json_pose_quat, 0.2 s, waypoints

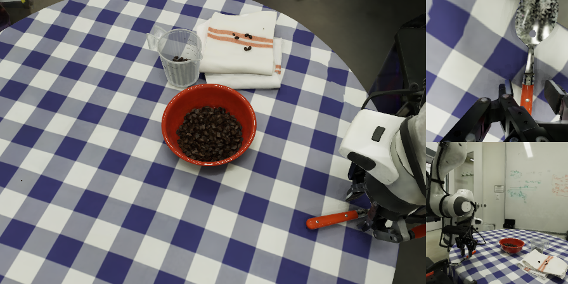R 325 104 23, 1 0 -100, -30 95 0, 39. Camera 543 278 564, 4 -46 -89, -100 -8 0
{"arm": {"position": [0.325, 0.104, 0.023], "rotation": [0.003, -0.151, 0.988, 0.001], "gripper": 0.039}}

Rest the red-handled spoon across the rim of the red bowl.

{"arm": {"position": [0.328, 0.105, 0.016], "rotation": [0.000, -0.148, 0.989, -0.002], "gripper": 0.038}}
